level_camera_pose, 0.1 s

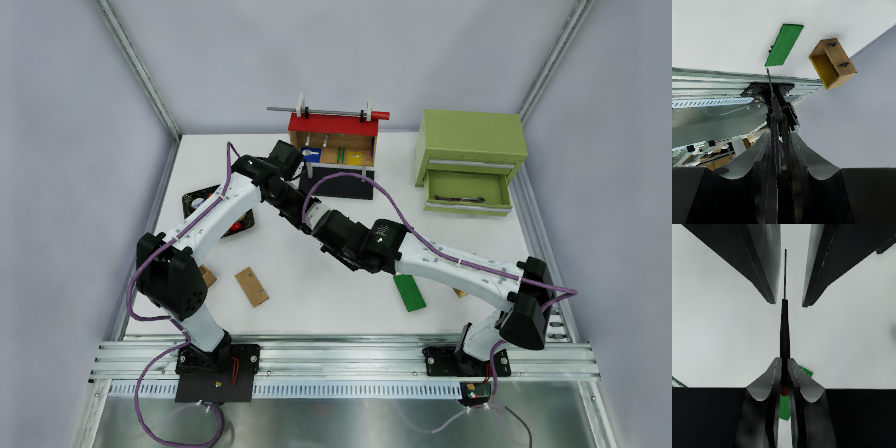R 25 762 385, -23 80 56, 61 -33 72, 8. L -28 742 428, 58 82 -2, 62 -42 66, 17. Camera 951, -1 86 51, 100 1 0
R506691346477580556561467572008 L493685357558582498562458566017

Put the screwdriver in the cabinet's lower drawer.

R506690346477580556561467572000 L491683356558582498562458567016
